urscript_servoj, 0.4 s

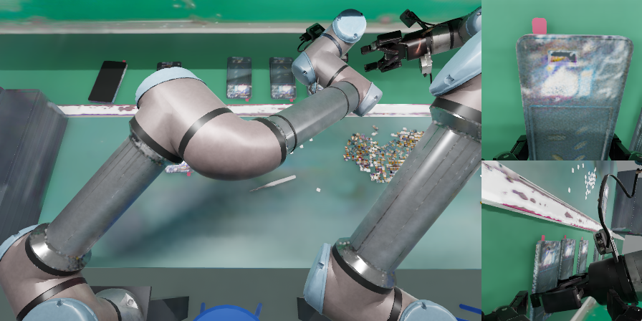R joints 57 -41 65 -70 -40 -58, 714 -364 115, 5 89 -46, -10 46 88, 88. L joints 41 -24 43 -126 -72 -46, 771 -254 18, 41 -1 -91, -1 100 -1, 87. Camera 73 0 780, 42 1 -91, 1 -100 -1
servoj([0.9956, -0.7184, 1.1423, -1.2265, -0.6962, -1.0089]) # right
rq_move(0) # right
servoj([0.7134, -0.4138, 0.7532, -2.1935, -1.2622, -0.8073]) # left
rq_move(3) # left

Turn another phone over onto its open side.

servoj([0.7122, -0.4035, 0.7547, -2.1972, -1.2638, -0.8062]) # left
rq_move(52) # left
